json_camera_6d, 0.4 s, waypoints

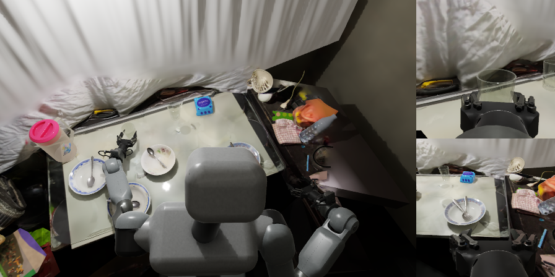R 425 207 1223, -32 -36 88, 92 -34 20, 89. L -472 -44 1509, 9 -71 69, 100 9 -3, 71. Camera 1372, 3 -51 -86
{"right": {"position": [0.425, 0.207, 1.223], "rotation": [-0.224, -0.871, -0.437, 0.919, -0.338, 0.202], "gripper": 0.089}, "left": {"position": [-0.472, -0.044, 1.509], "rotation": [0.044, -0.694, -0.719, 0.995, 0.094, -0.029], "gripper": 0.071}}

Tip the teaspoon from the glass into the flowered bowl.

{"right": {"position": [0.425, 0.207, 1.223], "rotation": [-0.224, -0.871, -0.437, 0.919, -0.338, 0.202], "gripper": 0.089}, "left": {"position": [-0.471, -0.038, 1.519], "rotation": [0.046, -0.691, -0.722, 0.995, 0.097, -0.030], "gripper": 0.031}}
